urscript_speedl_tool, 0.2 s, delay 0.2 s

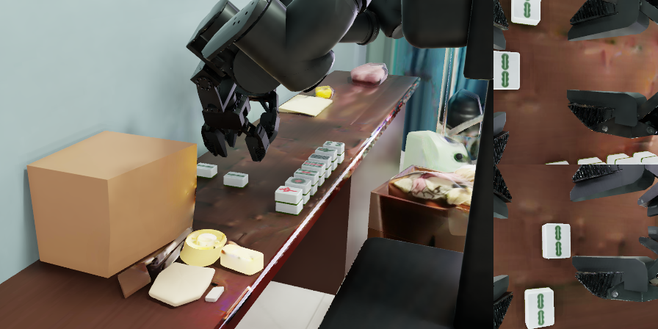R -3 412 1230, -18 88 -44, -92 1 39, 56. L -15 410 1153, 18 88 45, 93 0 -37, 61. Camera 478, 0 35 94, 100 0 0

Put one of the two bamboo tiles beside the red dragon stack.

speedl(in_tool([-0.003, -0.002, 0.000, 0.00, 0.00, 0.00]), a=5) # right
rq_move(85) # right
speedl(in_tool([0.005, -0.001, -0.003, 0.00, 0.00, 0.00]), a=5) # left
rq_move(63) # left
